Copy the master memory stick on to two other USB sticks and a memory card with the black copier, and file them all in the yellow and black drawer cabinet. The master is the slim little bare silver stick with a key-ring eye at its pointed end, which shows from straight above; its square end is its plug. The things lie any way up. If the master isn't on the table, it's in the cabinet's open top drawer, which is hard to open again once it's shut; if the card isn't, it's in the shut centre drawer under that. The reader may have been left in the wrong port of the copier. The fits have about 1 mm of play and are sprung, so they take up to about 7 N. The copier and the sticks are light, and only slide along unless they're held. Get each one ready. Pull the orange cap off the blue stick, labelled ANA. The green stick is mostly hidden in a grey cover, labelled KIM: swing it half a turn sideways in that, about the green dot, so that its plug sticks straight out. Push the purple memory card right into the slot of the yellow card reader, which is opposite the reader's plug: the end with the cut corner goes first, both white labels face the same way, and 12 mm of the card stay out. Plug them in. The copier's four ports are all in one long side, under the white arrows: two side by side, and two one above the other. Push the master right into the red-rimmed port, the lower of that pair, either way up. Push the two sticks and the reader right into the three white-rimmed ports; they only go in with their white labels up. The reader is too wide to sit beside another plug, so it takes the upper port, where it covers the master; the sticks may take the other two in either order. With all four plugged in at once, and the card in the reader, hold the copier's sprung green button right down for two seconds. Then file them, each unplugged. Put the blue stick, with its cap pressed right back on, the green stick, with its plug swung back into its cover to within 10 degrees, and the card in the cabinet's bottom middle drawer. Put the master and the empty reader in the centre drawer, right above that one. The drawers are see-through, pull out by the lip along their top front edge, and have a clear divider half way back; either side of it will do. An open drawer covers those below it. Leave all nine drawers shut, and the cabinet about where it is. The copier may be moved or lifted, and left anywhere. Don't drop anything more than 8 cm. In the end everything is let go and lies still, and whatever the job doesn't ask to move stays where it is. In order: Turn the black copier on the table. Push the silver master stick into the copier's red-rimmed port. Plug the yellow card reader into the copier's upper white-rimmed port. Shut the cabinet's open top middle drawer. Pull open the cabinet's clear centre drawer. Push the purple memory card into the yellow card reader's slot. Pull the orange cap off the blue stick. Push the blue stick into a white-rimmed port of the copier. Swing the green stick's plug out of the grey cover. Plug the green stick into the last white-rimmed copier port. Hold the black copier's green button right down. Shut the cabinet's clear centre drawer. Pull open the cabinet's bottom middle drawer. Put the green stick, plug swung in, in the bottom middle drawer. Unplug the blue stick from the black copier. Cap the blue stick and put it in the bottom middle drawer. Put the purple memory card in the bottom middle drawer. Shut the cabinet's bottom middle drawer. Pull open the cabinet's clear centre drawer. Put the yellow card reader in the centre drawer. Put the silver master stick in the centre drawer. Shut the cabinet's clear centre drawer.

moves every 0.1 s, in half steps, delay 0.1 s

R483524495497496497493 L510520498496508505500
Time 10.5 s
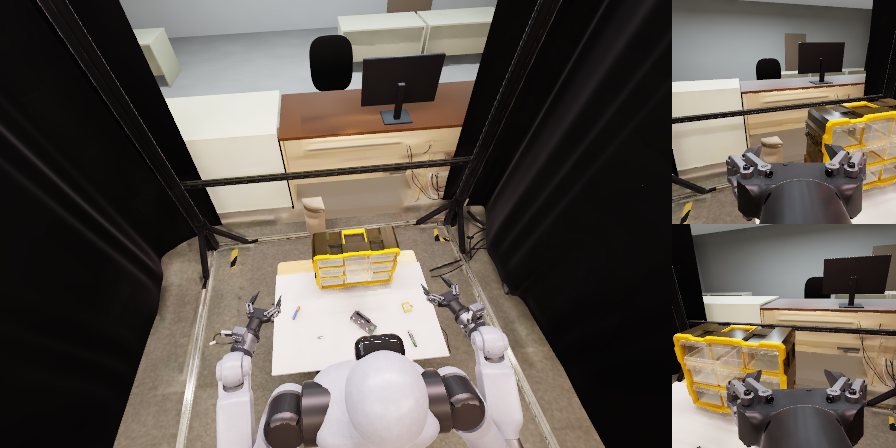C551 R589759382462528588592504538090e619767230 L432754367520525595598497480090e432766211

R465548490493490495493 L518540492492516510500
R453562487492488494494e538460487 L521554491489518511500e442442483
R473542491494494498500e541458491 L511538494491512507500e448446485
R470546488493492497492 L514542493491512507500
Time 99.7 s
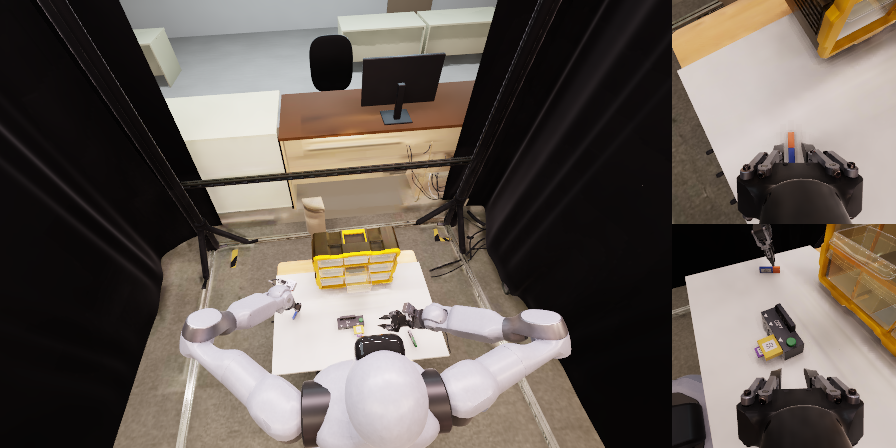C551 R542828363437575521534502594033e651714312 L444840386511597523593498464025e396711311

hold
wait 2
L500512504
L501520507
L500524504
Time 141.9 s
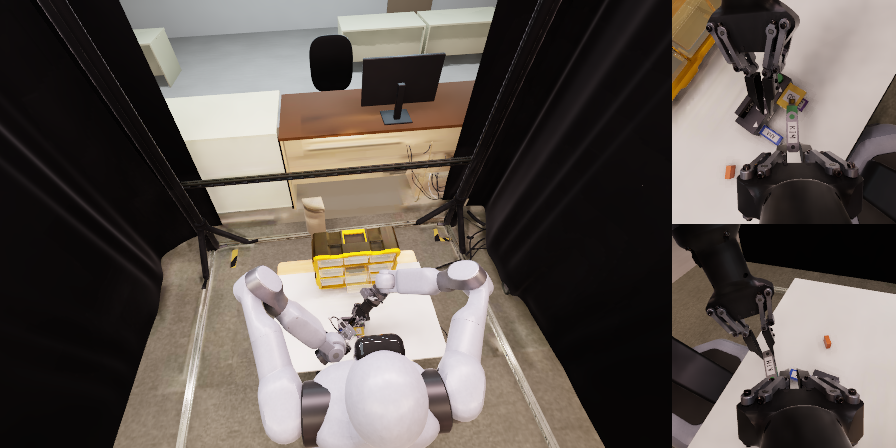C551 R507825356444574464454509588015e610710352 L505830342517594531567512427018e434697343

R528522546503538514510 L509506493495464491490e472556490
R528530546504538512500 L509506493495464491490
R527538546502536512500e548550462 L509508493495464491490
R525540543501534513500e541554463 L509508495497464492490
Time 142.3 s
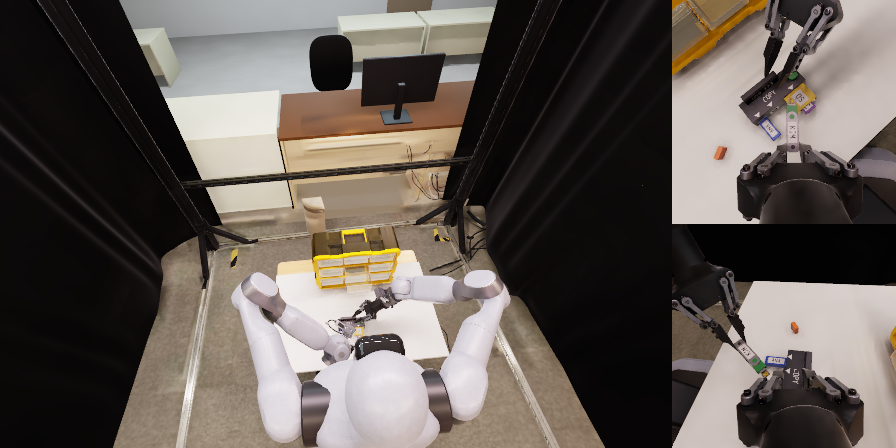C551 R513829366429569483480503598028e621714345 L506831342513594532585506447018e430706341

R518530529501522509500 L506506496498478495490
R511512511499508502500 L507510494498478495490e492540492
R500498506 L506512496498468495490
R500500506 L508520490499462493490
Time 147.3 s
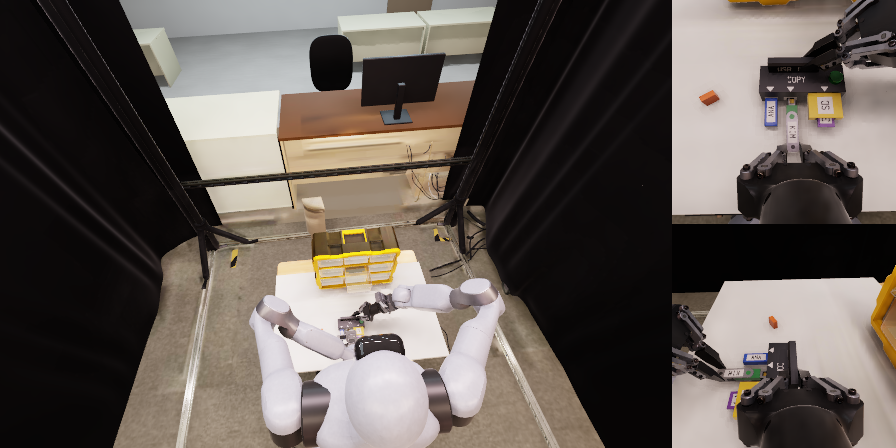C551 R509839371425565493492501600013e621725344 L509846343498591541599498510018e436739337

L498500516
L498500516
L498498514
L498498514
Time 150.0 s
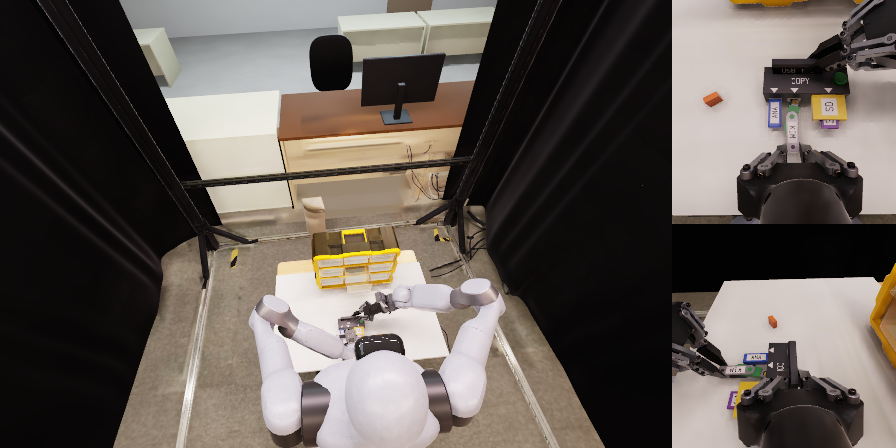C551 R510839371425565493493501600013e621725344 L508846344497591541599499511018e435739337

L504504502
L502502501
hold
L500498500
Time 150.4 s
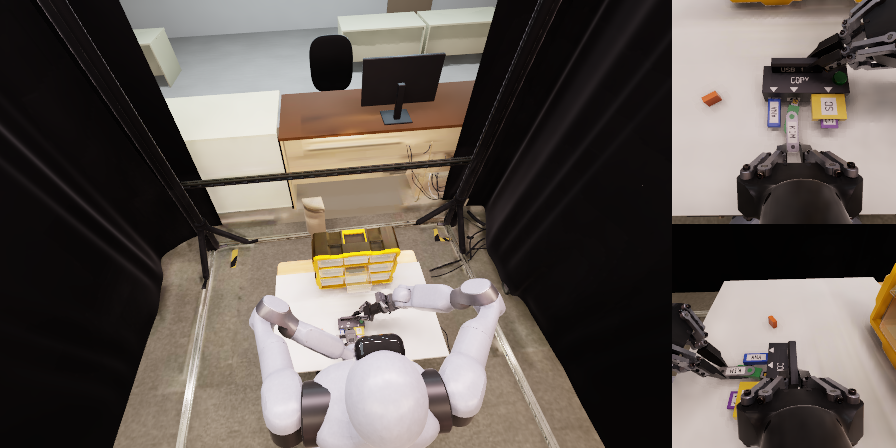C551 R510839371425565493493501600013e621725344 L508846344497591541599498511018e435739337

L500498500
L500496500
L504494500
L506496500
L508496501
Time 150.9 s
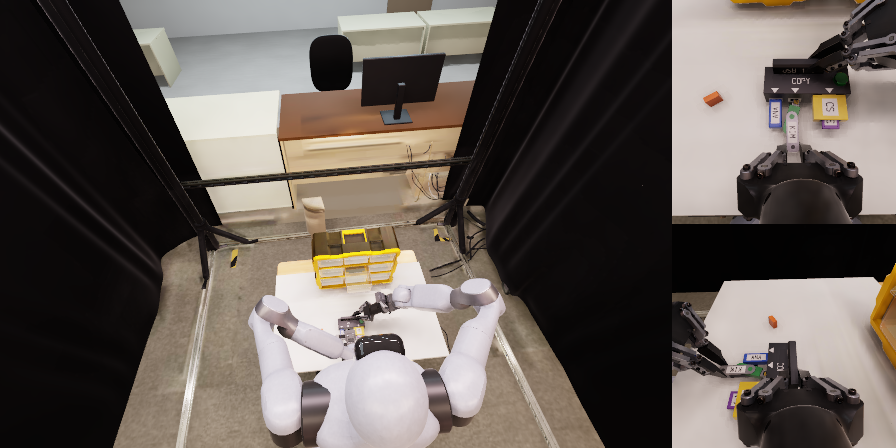C551 R509839371425565493493501600013e621725344 L508846344497591541599498511018e435739337

L508498501
L510500502
L508502501
L506504502
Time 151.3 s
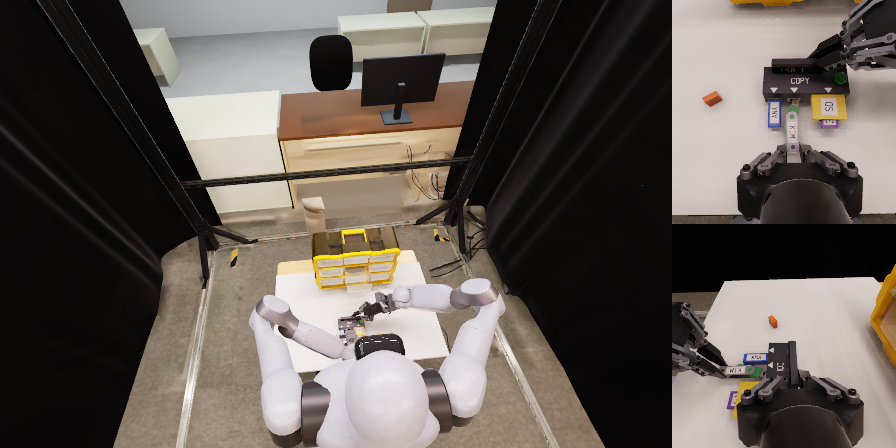C551 R509839371425565493493502600013e621725344 L508846344497591541599499511018e435739337

L503500503
L500498504
L501498509
L501498513
L504498512
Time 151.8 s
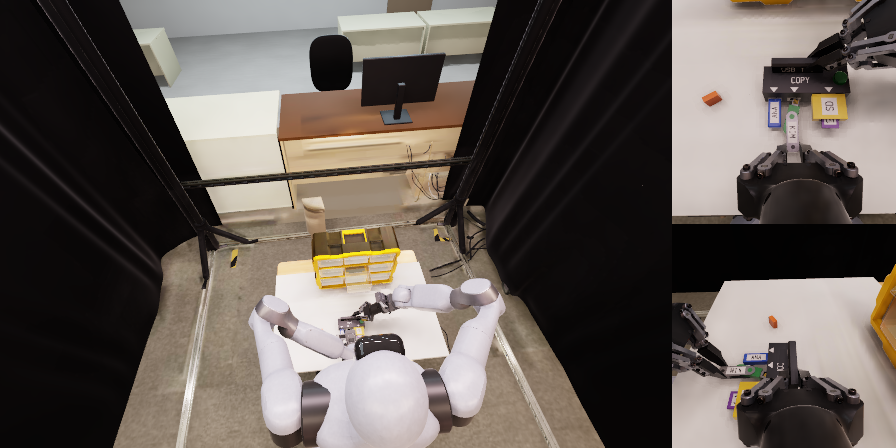C551 R509839371425565493493502600013e621725344 L508846344497591540599499511018e435739337

L504496512
L504496510
L504496510
L504496510
L504496510
L504496510
L504496510
L504496510
L504496510
L504496510
L504496510
L504496510
L508496501
L512496492
L512496496
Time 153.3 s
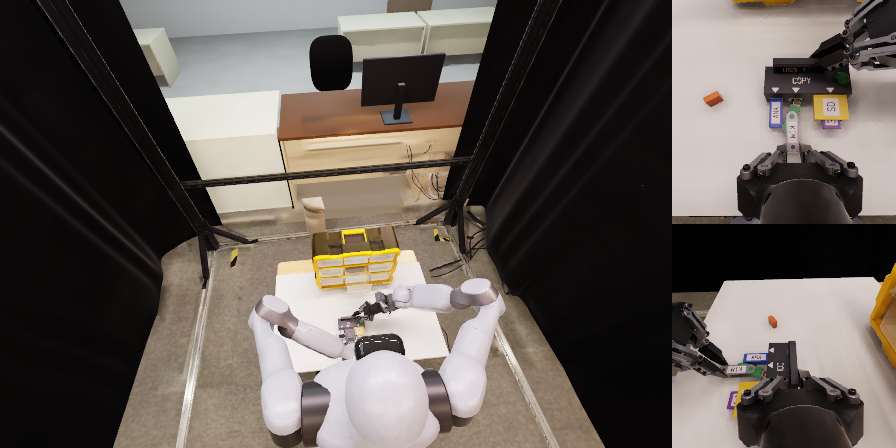C551 R510839371425565493493501600013e621725344 L508846344496591541599499511018e435739337

L511498500
L506496502
L504494502
L506494502
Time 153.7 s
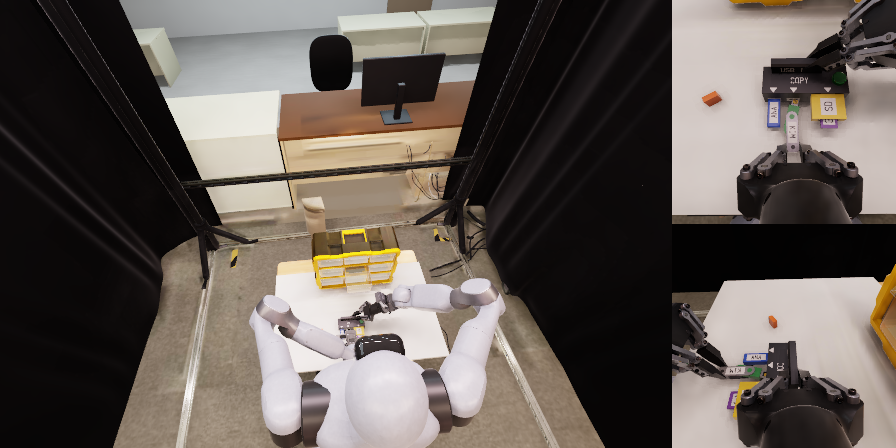C551 R509839371425565493493501600013e621725344 L508846344497591541599499511018e436739337

L510496502
L510498502
L510502502
L507504503
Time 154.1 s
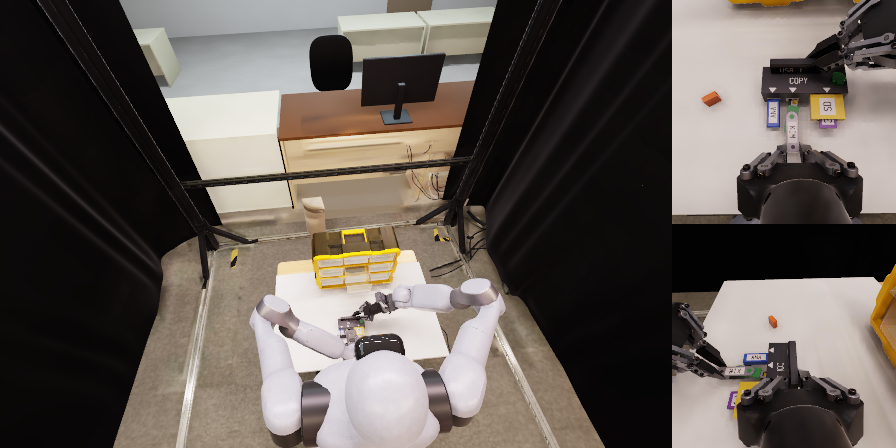C551 R509839371425565493493501600013e621725344 L509846344497591541599499511018e436739337

L506504502
L501502503
L499502502
L497498503
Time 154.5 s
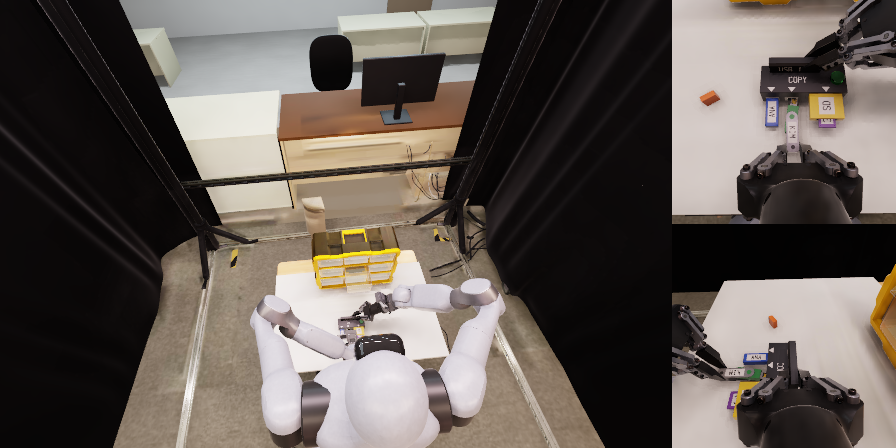C551 R509839371425565493493501600013e621725344 L509846344497591541599498511018e436739337

L497496503
L499494502
L504494502
L507494503
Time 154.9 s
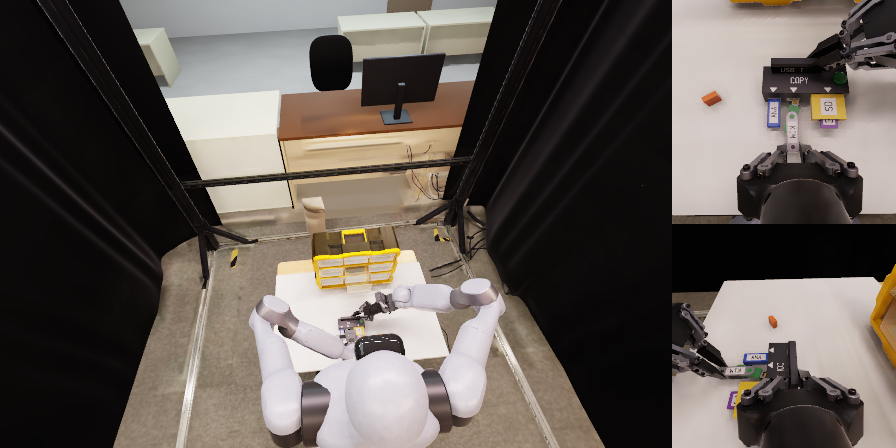C551 R509839371425565493493501600013e621725344 L508846344497591541599498511018e435739337

L510496502
L510498502
L510500502
L507504503
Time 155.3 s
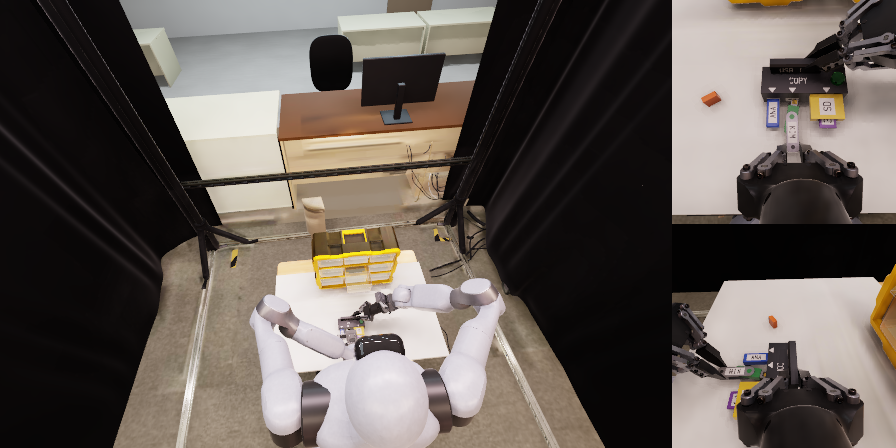C551 R509839371425565493493501600013e621725344 L509846344497591541599499511018e436739337

L503504503
L500500504
L500498504
L499498508
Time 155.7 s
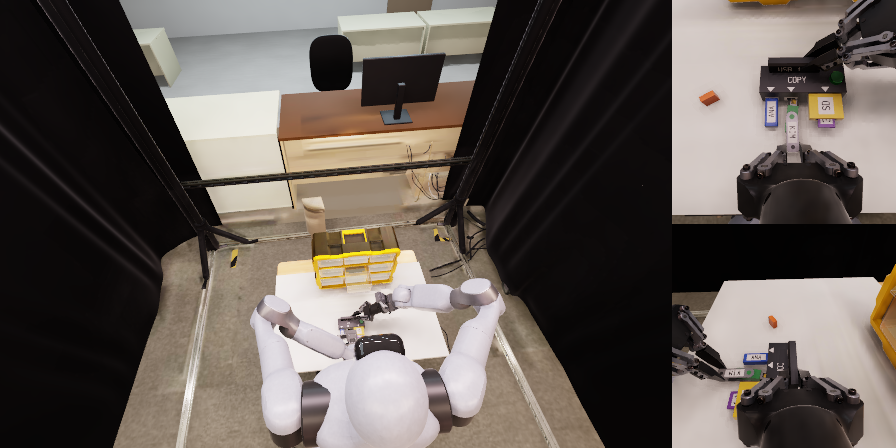C551 R509839371425565493493501600013e621725344 L509846344497591541599498511018e436739337

L499498513
L499498513
L499498513
L500498511
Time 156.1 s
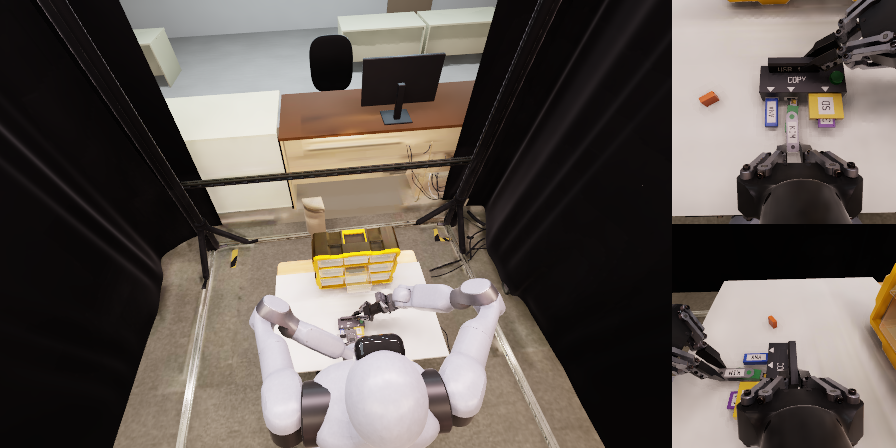C551 R509839371425565494493501600013e621725344 L509846344497592540599498510018e436739337

L500498511
L500498511
L500498511
L500498511
L500498511
L500498511
L500498511
L500498511
L500498511
L500498511
L499498502
L497498492
L499498497
L500500500
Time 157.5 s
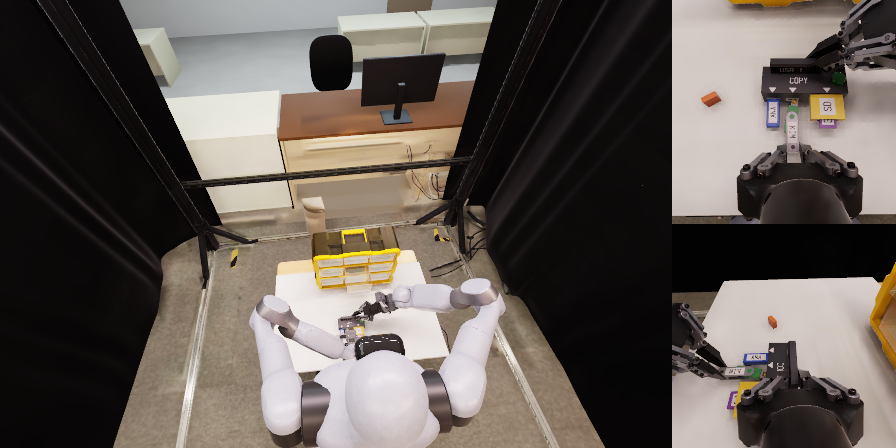C551 R509839371425565494493501600013e621725344 L509846344497591541599498511018e436739337

L499498502
L497494501
L502494501
L508496501
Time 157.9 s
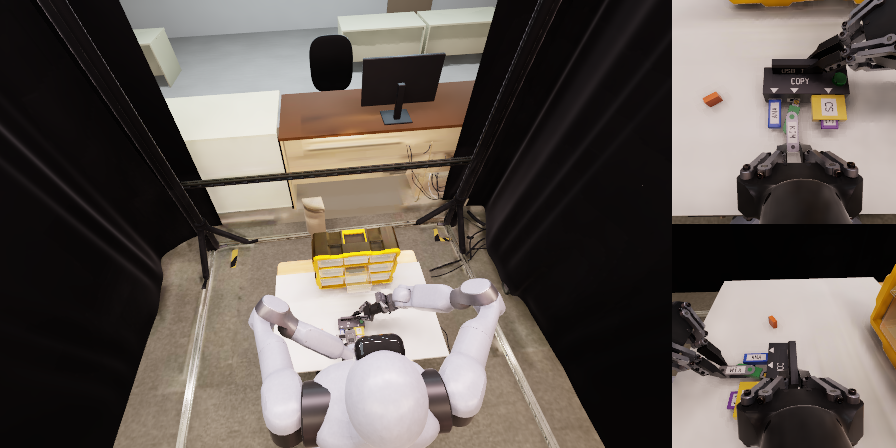C551 R509839371425565493493501600013e621725344 L508846344497591541599498511018e435738337

L511500500
L511502500
L506506502
L503506503
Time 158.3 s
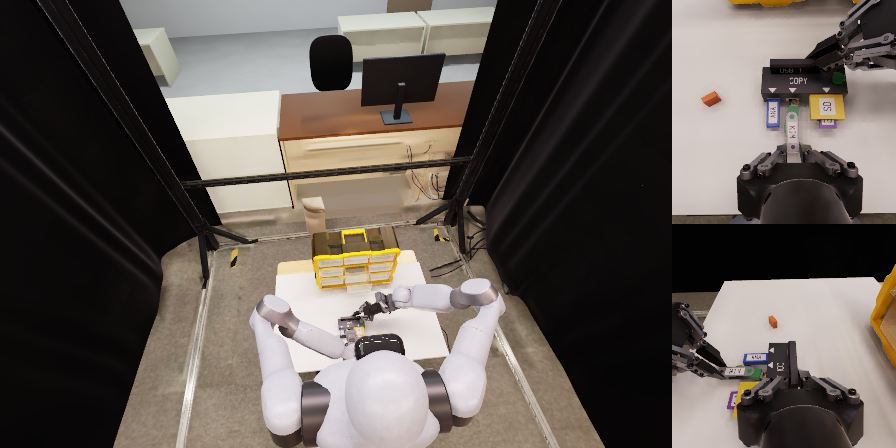C551 R509839371425565493493501600013e621725344 L509846344497591541599498511018e436739337

L499504502
L495502502
L495500502
L493496501
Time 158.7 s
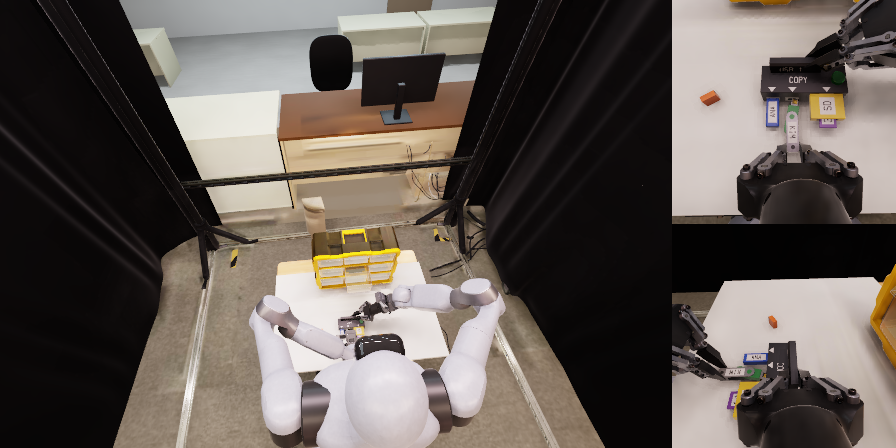C551 R509839371425565493493501600013e621725344 L509846344498591541599498511018e435739337

L497494501
L502492501
L509494499
L513496501
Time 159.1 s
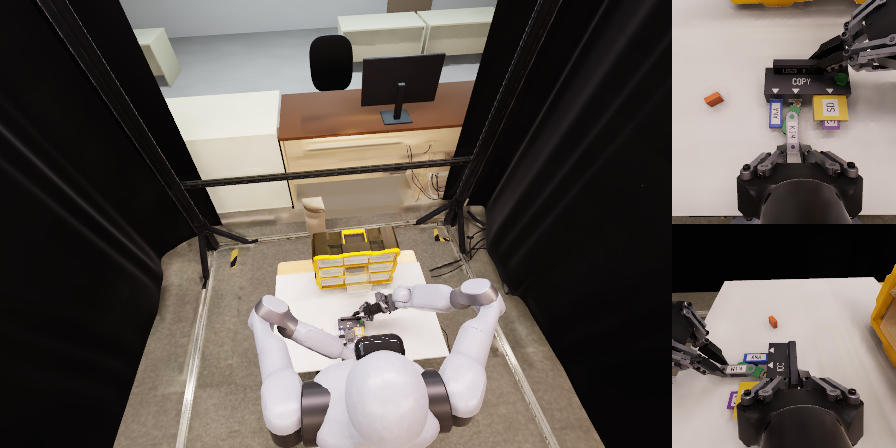C551 R509839371425565493492502600013e621725344 L508846344497591541599499511018e435738337

L513500501
L512502503
L507504503
L504506502
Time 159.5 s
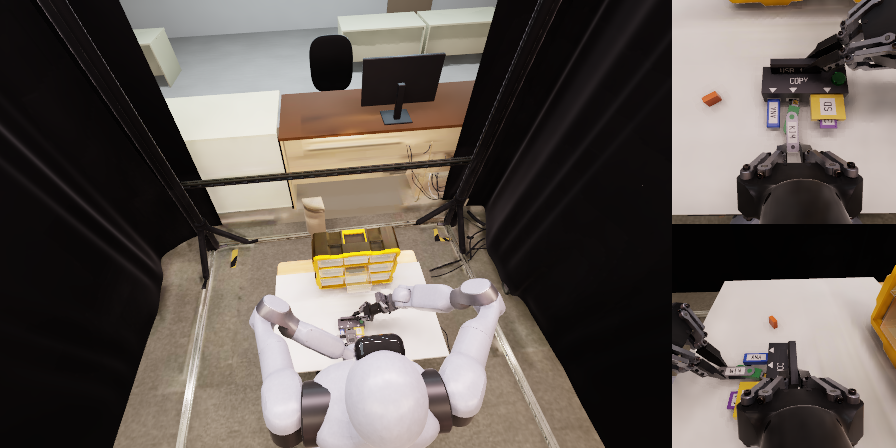C551 R509839371425565493492502600013e621725344 L509846344497591541599499511018e436739337

L501502503
L498496504
L498496510
L499498513
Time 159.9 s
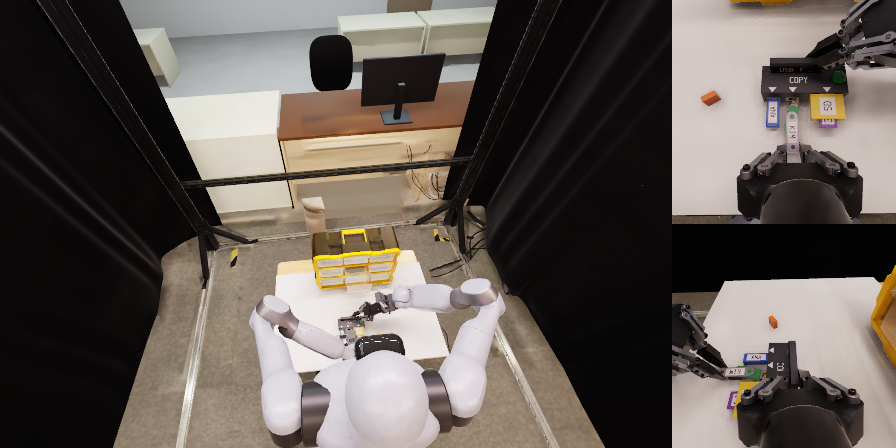C551 R509839371425565493493502600013e621725344 L508846344497591540599499511018e435739337

L504498512
L504498512
L504496512
L504496510
L504496510
L504496510
L504496510
L504496510
L504496510
L504496510
L504496510
L504496510
L504496510
L506496502
L508496492
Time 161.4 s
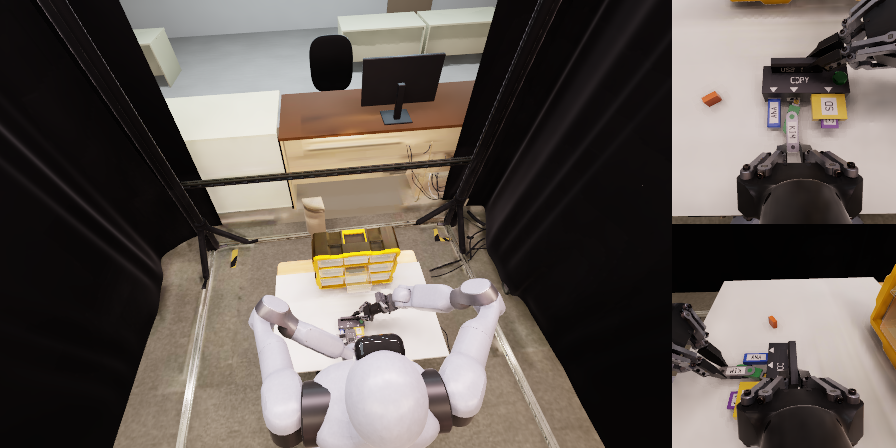C551 R509839371425565493493501600013e621725344 L508846344497592540599499511018e435739337

L508496497
L508498501
L504496502
L502492501
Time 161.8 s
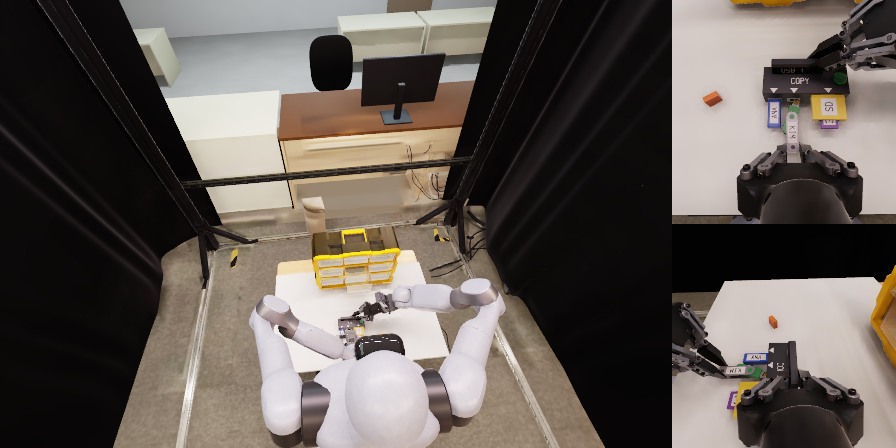C551 R509839371425565493493502600013e621725344 L508846344497591541599499511018e435739337

L506494502
L510496502
L512500503
L513504501
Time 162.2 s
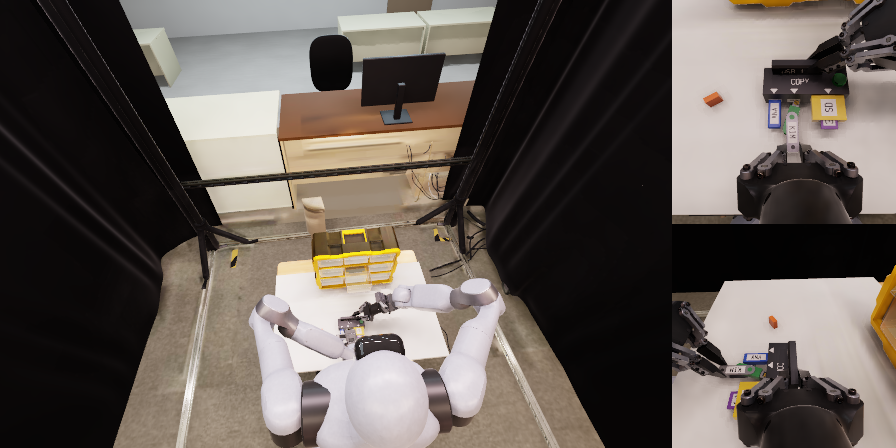C551 R509839371425565493493502600013e621725344 L509846344497591541599499511018e436739337

L507506503
L503506503
L498504504
L495502502
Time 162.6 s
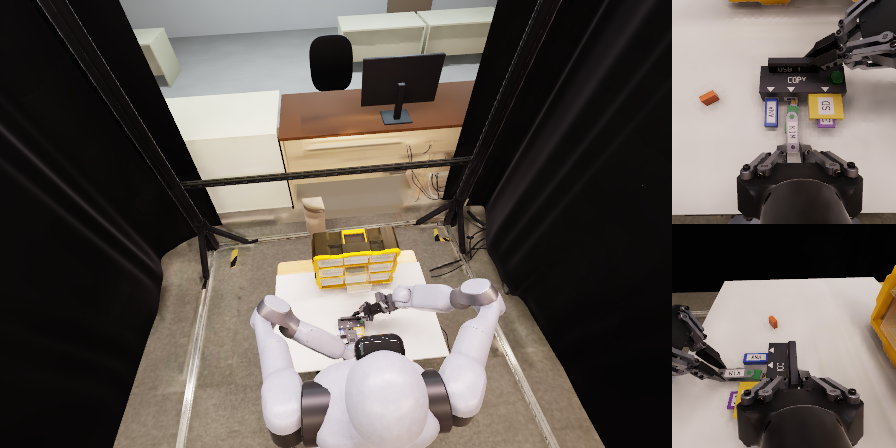C551 R509839371425565493493502600013e621725344 L509846344497591541599498511018e436739337

L492498503
L491496501
L497494501
L504490502
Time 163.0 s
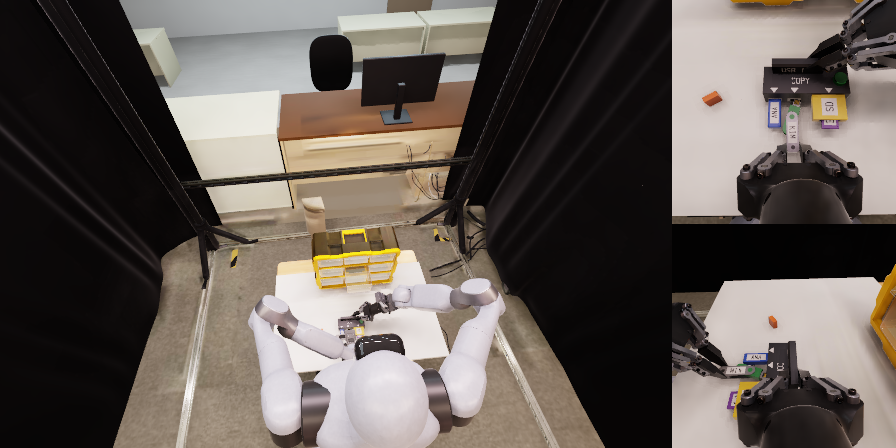C551 R509839371425565493493501600013e621725344 L508846344497591541599498511018e435739337

L508492501
L513494501
L515500500
L514504502
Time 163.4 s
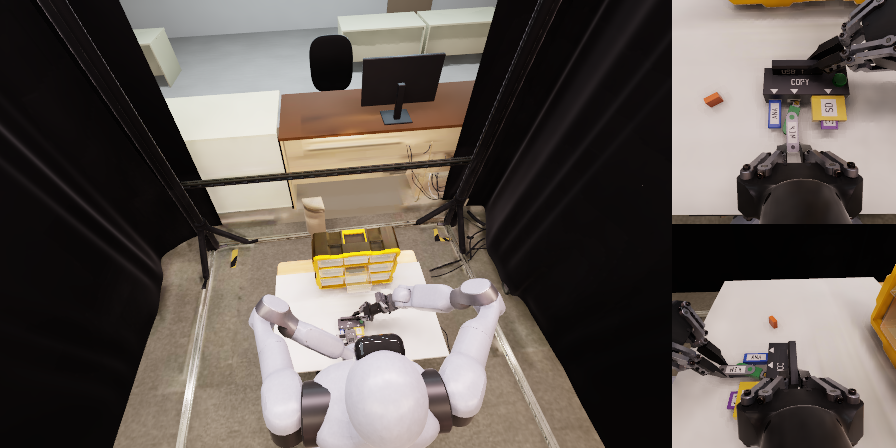C551 R509839371425565493493502600013e621725344 L508845344497591541599499511018e435738337

L507506503
L501508503
L498502504
L494498504
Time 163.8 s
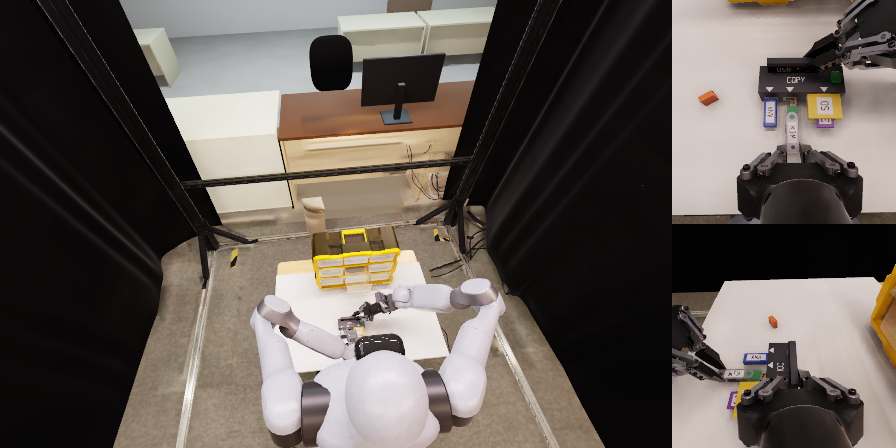C551 R509839371425565493493501600013e621725344 L510846344498591541599498511018e436739337

L494496508
L496498514
L499498513
L499498513
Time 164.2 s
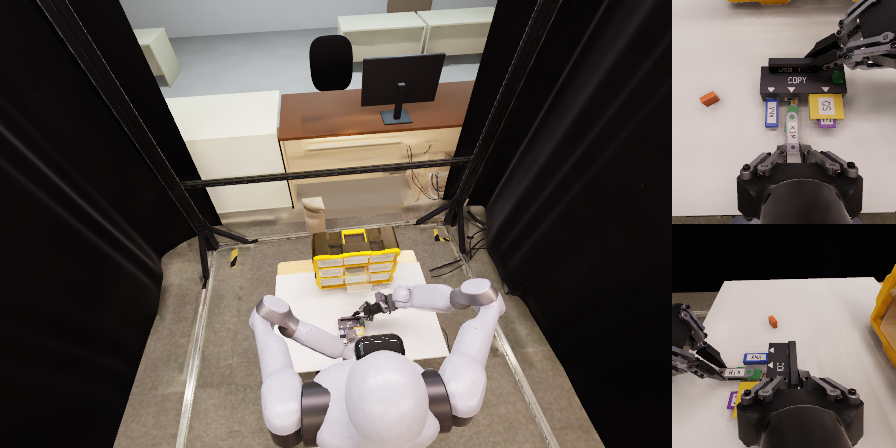C551 R509839371425565493493501600013e621725344 L509846344498592540599498510018e436739337

L500498511
L500498511
L500498511
L500498511
L500498511
L500498511
L500498511
L500498511
L500498511
L500498511
L500498511
L500498506
L500498500
L500498496
L504498491
L505500487
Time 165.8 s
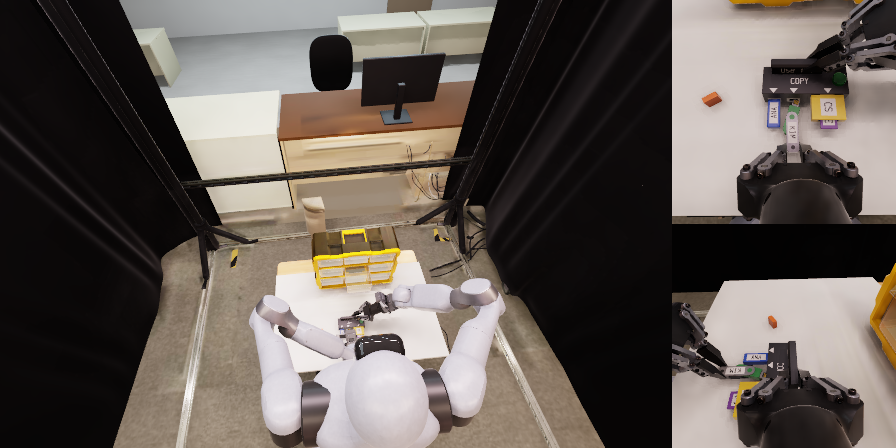C551 R509839371425565493493501600013e621725344 L508846344497591541599498511018e436739337

L505500483
L504500484
L505500487
R500500504 L505500489
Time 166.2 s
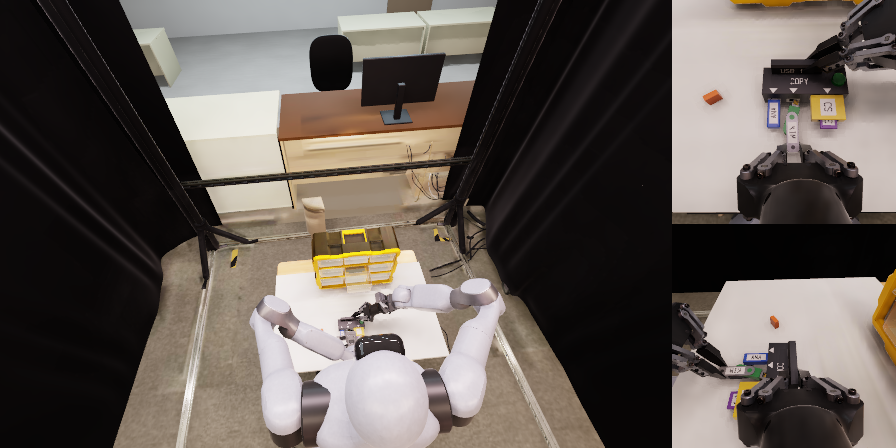C551 R509839370425565493492502600013e621725344 L508846343497591542599498512018e436739337

R500500504 L505500489
R500500504 L505502489
R500500504 L505502489
L501502492
L498502495
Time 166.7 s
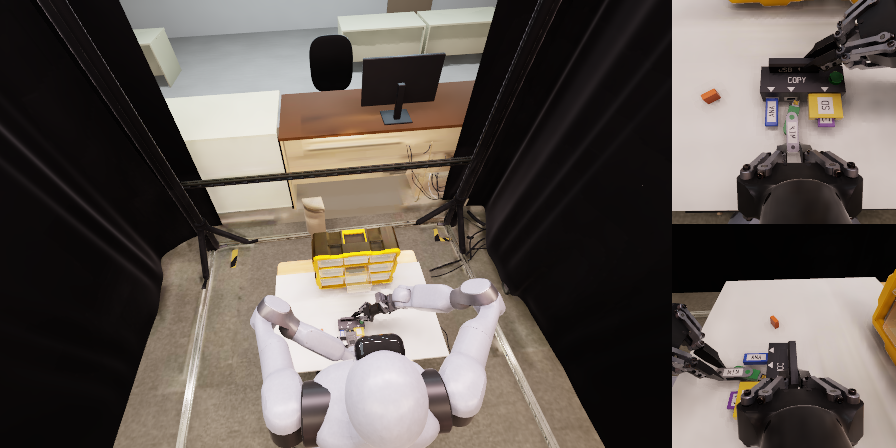C551 R509839370425565493492502600013e621725344 L509846342498591542599498511018e436739337

L497502497
hold
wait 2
L502500501500492500490
L506500502500482500490
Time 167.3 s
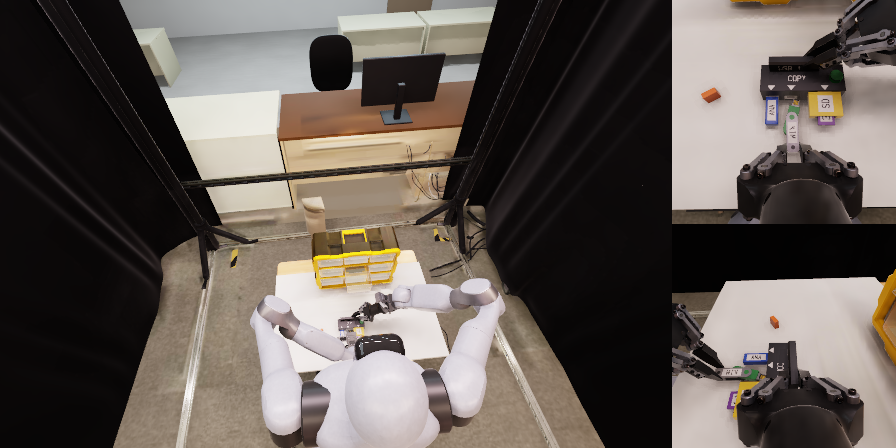C551 R509839370425565493492502600013e621725344 L509846342497591541599498512018e437740337

L511498505501478498490
L510498506503478499490
L508500506503480499490
L510500506501480498490e510530487
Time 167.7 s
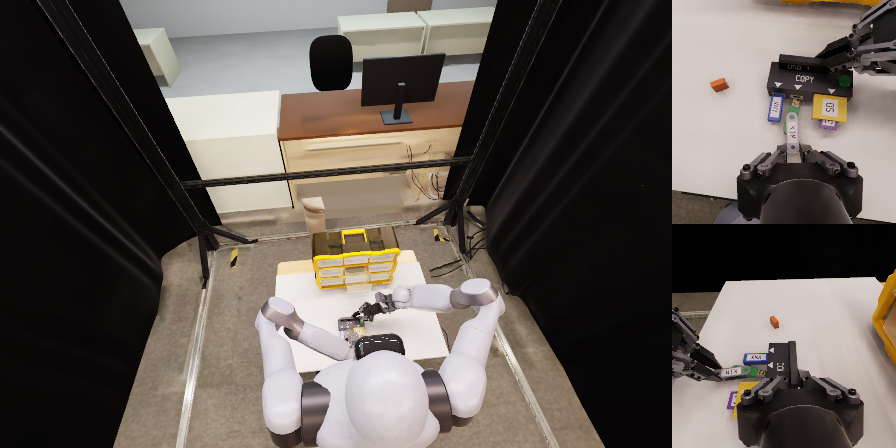C551 R509839370425565493492502600013e621725344 L510846342491591541597498526018e440743337

L506500507501488498490e501524487
L505500504
L500500504
L500498504
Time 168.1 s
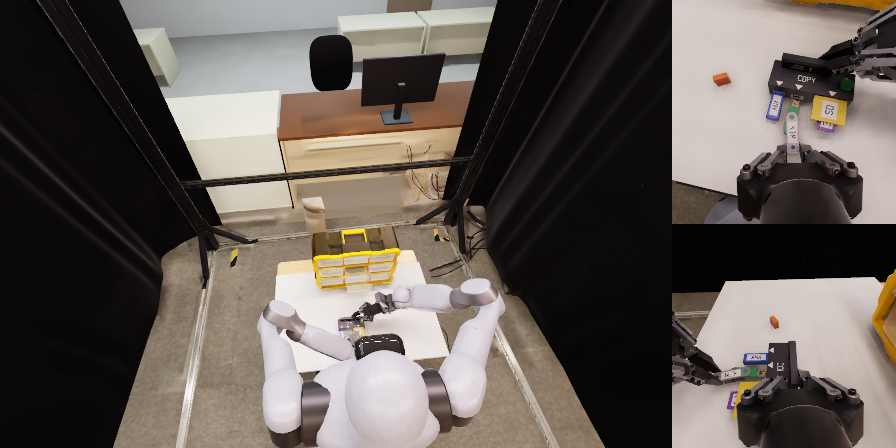C551 R509839371425565493492502600013e621725344 L511846342489591541595497533018e441746335

L500498504
L500498504
L503500503
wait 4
L501498503
L500498506
L497500507
L497500507
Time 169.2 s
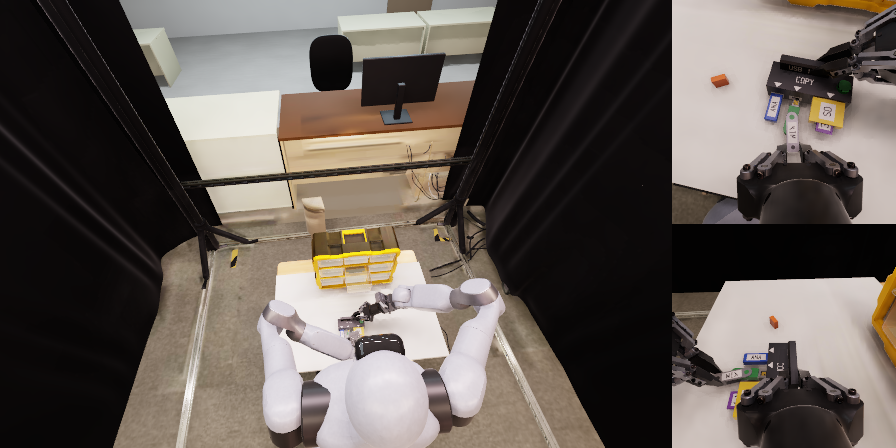C551 R509839371425565493492502600013e621725344 L511846343490591541595496532018e440746335

L497500507
L497500507
L497500507e494508493
L496498509e494508493
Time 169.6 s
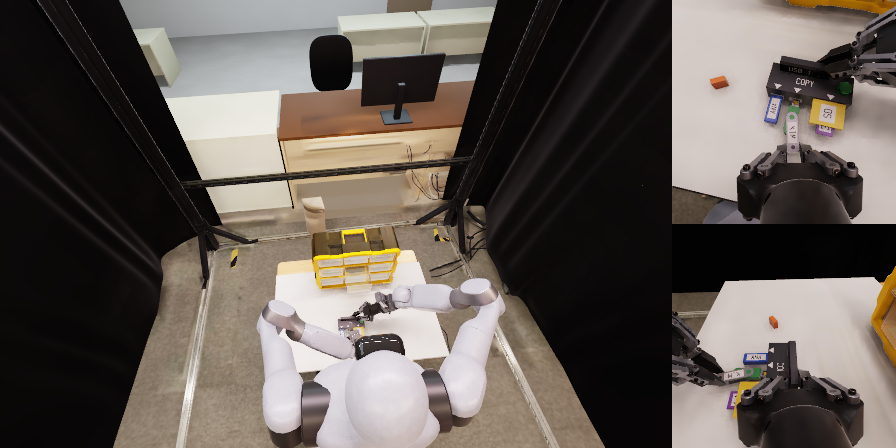C551 R509839371425565493492502600013e621725344 L511846344489591541595497532018e440746335

L500500506
L498500506
L498500504
hold
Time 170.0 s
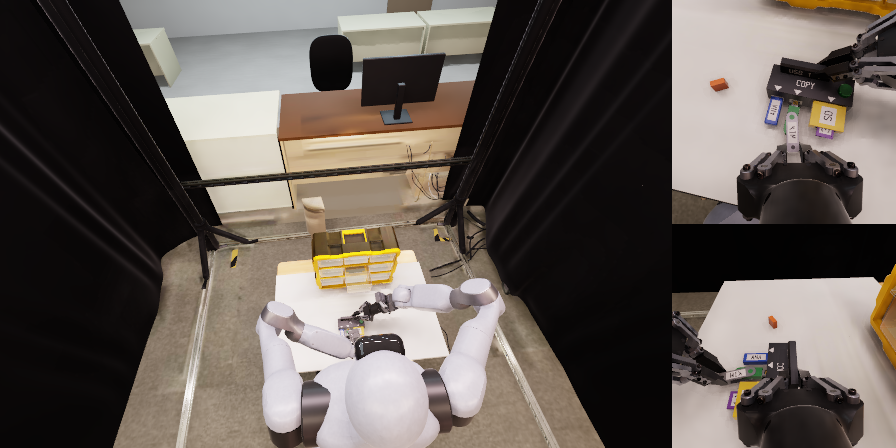C551 R509839371425565493493501600013e621725344 L511846345489591541594497533018e439747334

hold
L500498506
L497498512
L498500514
L496500516500502500490
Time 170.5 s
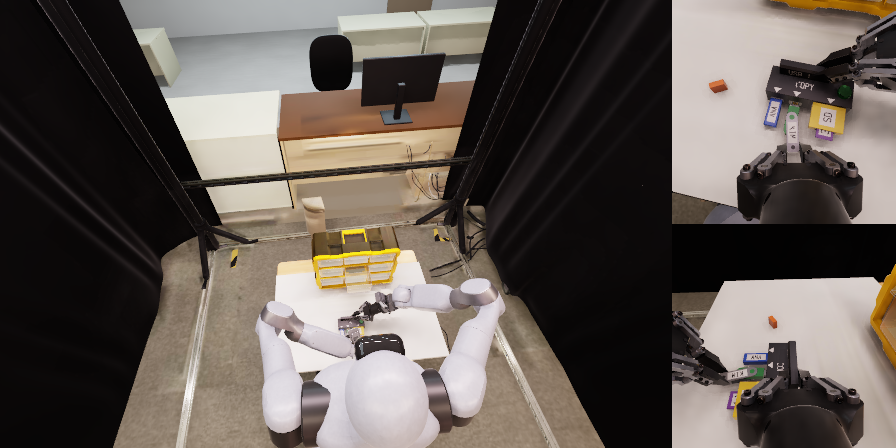C551 R509839371425565493493501600013e621725344 L511846346489591540595497532018e438746334

L495498513502510501490
L490498509502516501490
L490500502500520500490
L490498502500520500490
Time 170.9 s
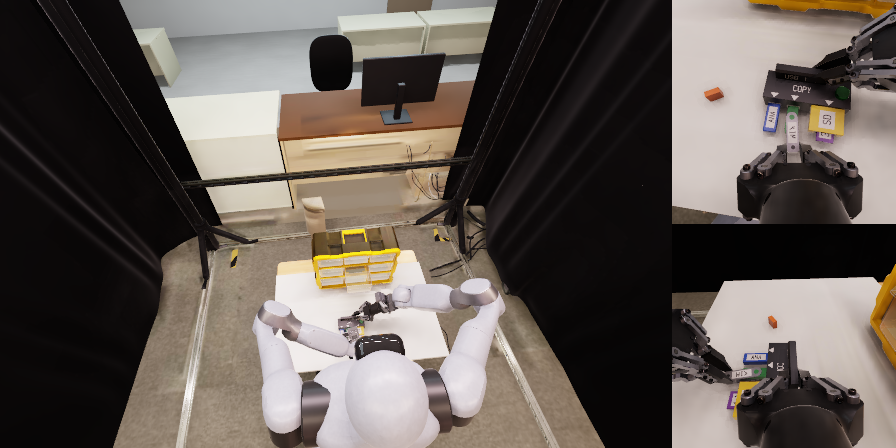C551 R509839371425565493493501600013e621725344 L510846347494591541597497522018e436744334

L490498504502520501490
L491498505502520501490
L491498507502518501490
L492498508502514501490
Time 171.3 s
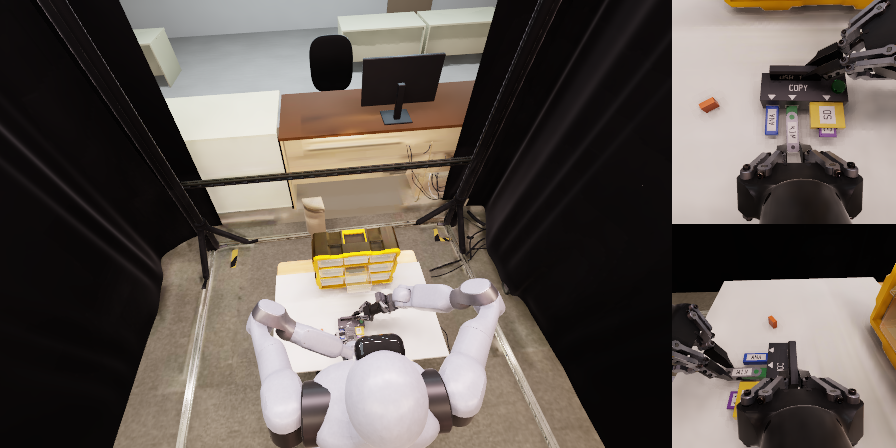C551 R509839371425565493493501600013e621725344 L508846347499591542600497508018e432741334

L494498508502506501490e498478510
L497498507e502484510
L499496508
L499496508
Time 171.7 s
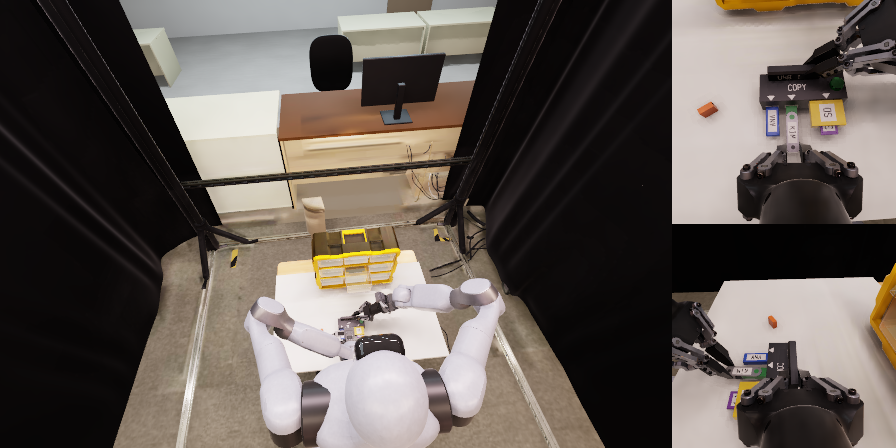C551 R509839371425565493493501600013e621725344 L508846347500591542600497506018e432739335

L499496508
L499498508
L499498508
L500498506
L498498506
L498498506
R500500496 L498500504
R500500496 L498500504
R500500496 L498500504
R500500496 L498500504
R500500496
R500500496
R500500496
R500500496
R500500496
R500500496
R500500496 L497500501500500500514
R498500495 L498500499500500500510
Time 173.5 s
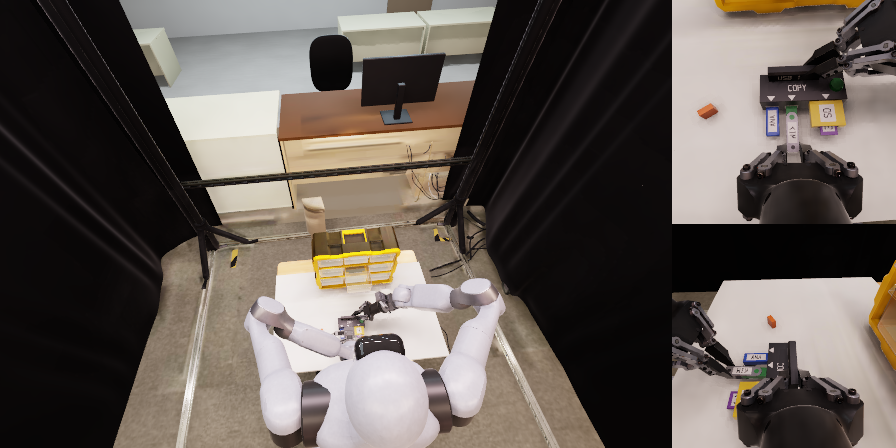C551 R510839371425565494493501600013e621725344 L508846348500591542600497505018e432738335

R499500497500500500514 L499500493498500499508
R501500507500502500514 L503504477
R500498511500502500511 L498476473498506499500e495476507
R499494513 L494450472499512497500e484456508
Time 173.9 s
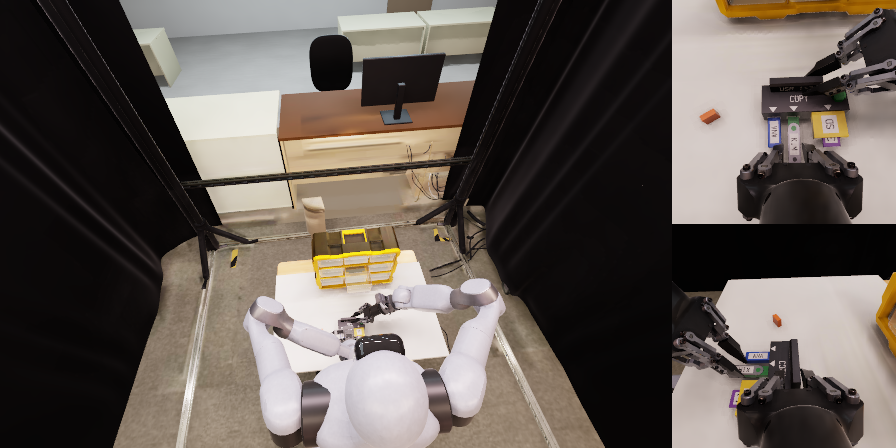C551 R510840369425566492492503600025e621724344 L507844349500590544600497506027e430736335

R521476513502504501500 L479456483502524496500
R543458511501506498500 L464478494502534494500
R541466506498516490492 L450490496504538495500
R521480496495524485492 L450488496504538495500
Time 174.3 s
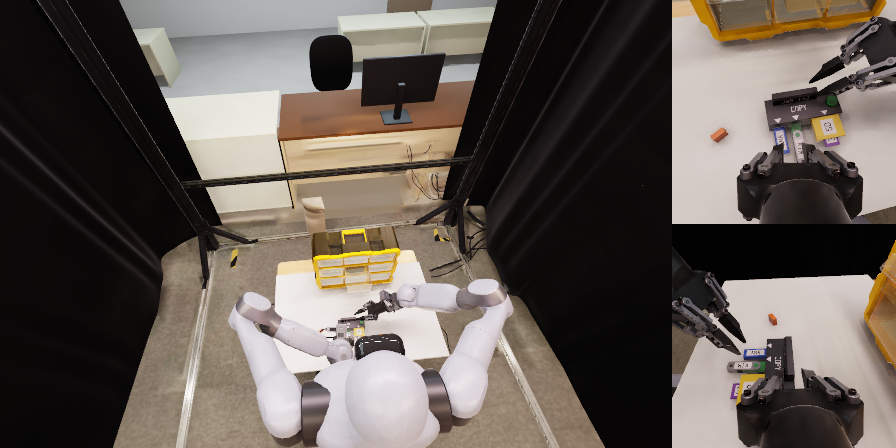C551 R517835372427569497499503600024e626721341 L502836352515587547598493483027e418724331

R508486486494526484486 L450490495504536495500
R507490488494528484490e526494478 L451490499504536495500e424444438
R505492489494530482485e521502481 L455494499504536495500e432452435
R502492486494530482490 L460494503505534493500
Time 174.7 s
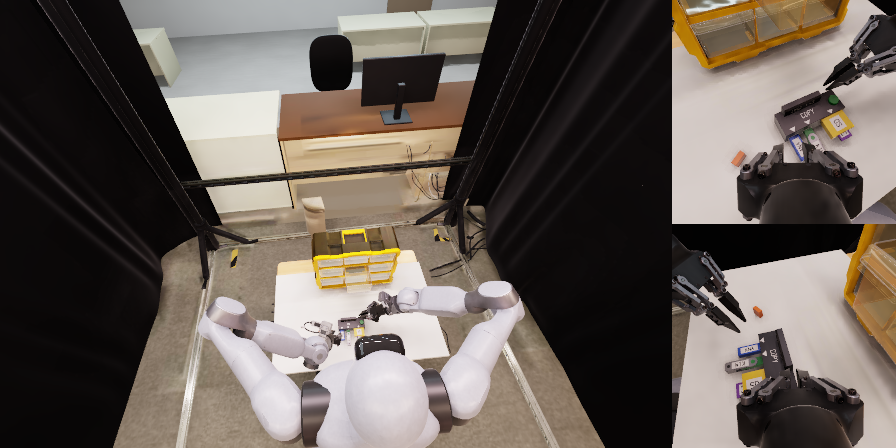C551 R520834372437577508518505598007e631718338 L495832354530583547591490460027e405713322

R501494483494528484500 L465498505504534495500
R502496486494528484500 L466502508504534495500
R504500486494530482500 L476502510504534495500
R501500487494528482500 L478506510504534495500
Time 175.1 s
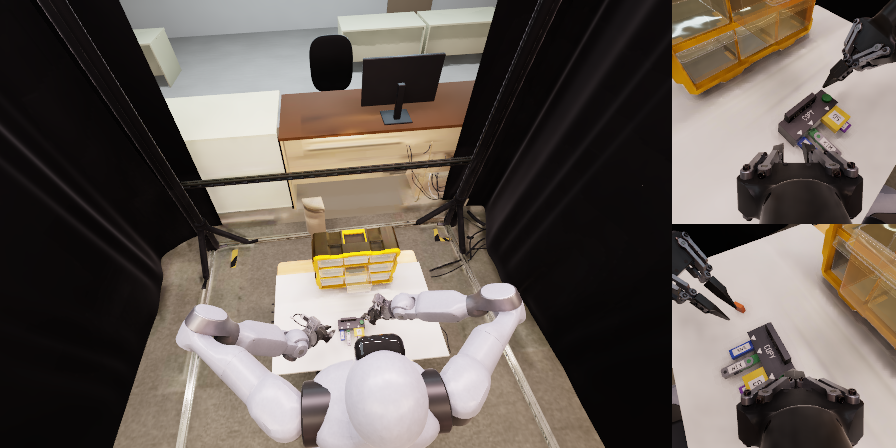C551 R522834370451585518541504591000e631719337 L490830358546579541576489436027e397705313

R500500485494528484500 L491506511507536494500e492494488
R503500488494528482500 L492510514506534496500e497502497
R496500488495516491500e476492522 L504510517505534493500
R490498494e481476520 L512510518505534493500
